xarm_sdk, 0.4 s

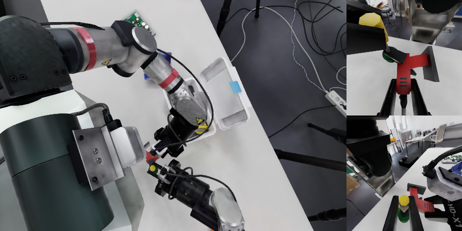R 91 -65 205, -60 73 -33, 80 56 -21, 18. L 133 -20 125, -71 -32 -62, -35 93 -8, 26. Camera 182 -23 918, 6 14 -99, 91 -40 0
right.set_servo_cartesian([91.3, -65.2, 204.8, -148.1, -67.1, 95.4])
right.set_gripper_position(175)
left.set_servo_cartesian([133.3, -19.6, 125.3, -172.9, -51.0, -164.8])
left.set_gripper_position(253)

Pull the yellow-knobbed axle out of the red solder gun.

right.set_servo_cartesian([94.9, -61.5, 224.1, -148.5, -67.2, 95.6])
right.set_gripper_position(0)
left.set_servo_cartesian([133.1, -20.2, 125.3, -172.9, -51.0, -164.8])
left.set_gripper_position(0)
